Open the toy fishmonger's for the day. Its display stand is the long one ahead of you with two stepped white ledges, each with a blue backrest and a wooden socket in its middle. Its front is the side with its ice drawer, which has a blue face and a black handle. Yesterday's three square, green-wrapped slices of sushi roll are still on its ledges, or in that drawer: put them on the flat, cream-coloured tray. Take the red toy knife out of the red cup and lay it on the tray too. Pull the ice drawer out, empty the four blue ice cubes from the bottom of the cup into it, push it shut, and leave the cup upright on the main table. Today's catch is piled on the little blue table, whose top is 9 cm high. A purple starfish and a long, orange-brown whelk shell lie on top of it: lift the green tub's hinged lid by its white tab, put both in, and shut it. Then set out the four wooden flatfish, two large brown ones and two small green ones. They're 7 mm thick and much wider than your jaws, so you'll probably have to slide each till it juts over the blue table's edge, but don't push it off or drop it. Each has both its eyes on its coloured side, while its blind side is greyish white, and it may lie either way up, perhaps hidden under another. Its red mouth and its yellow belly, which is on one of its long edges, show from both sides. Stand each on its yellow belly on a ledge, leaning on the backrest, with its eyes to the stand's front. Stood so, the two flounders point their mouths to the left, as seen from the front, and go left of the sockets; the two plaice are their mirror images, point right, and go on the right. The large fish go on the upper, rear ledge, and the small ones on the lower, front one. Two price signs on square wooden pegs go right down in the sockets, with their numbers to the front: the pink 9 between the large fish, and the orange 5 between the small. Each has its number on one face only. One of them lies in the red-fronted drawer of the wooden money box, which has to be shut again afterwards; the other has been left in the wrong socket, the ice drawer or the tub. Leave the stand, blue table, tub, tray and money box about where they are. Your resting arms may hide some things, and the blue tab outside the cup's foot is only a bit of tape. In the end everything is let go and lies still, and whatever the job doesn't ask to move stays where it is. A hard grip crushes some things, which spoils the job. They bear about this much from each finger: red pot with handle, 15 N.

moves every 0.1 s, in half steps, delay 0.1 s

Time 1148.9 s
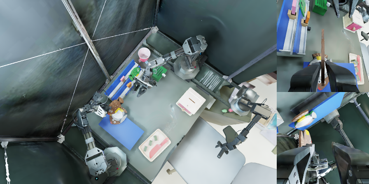C577 R494819315456540420439552560033 L451821297566570527430543557007

R485494527521514524500 L485492588522496518494
R487494528521514524500 L486492592521496517494
R488490530520516522500 L490490597521496517494
R490498523517510515500 L494492571516496510494
R491498525517510515505 L499492570513496510494
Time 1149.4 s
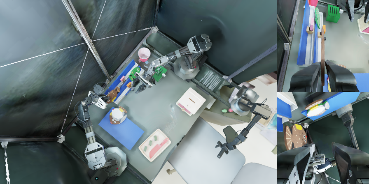C577 R491815321441540430440536572033 L448819314554574540424523561007

R491500527520510515505 L497492571513496510494
R491498527521510517500 L502494570513496510494
R492498522518508514500 L503492562512496506494
R494500518516506513500 L502490554511496504494
R496506511512504509500 L501494537507496502494
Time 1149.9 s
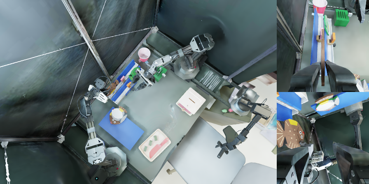C577 R490812326432540438443524578038 L447818326547575547422511561007

R496504514515506509500 L503494523
R495502517515506509500 L506496513
R496502518516506510500 L505496509
R495500519516506510500 L505496509499498496494
R495502517516506510500 L505496506
